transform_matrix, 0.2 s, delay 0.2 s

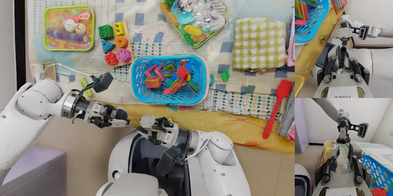R 318 6 216, 35 88 32, 87 -43 22, 25. L 331 49 231, -34 -87 -37, -39 -23 89, 15. Camera 454 -177 701, -10 31 -95, -3 -95 -31
right matrix: -0.333 0.875 0.352 0.318 -0.201 -0.430 0.880 0.006 0.921 0.223 0.319 0.216; gripper: 0.025
left matrix: 0.858 -0.387 -0.337 0.331 -0.444 -0.231 -0.866 0.049 0.257 0.892 -0.371 0.231; gripper: 0.015

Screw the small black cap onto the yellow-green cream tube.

right matrix: -0.350 0.879 0.323 0.321 -0.219 -0.412 0.884 0.016 0.911 0.239 0.337 0.219; gripper: 0.024
left matrix: 0.874 -0.361 -0.325 0.334 -0.419 -0.221 -0.881 0.048 0.246 0.906 -0.344 0.235; gripper: 0.000
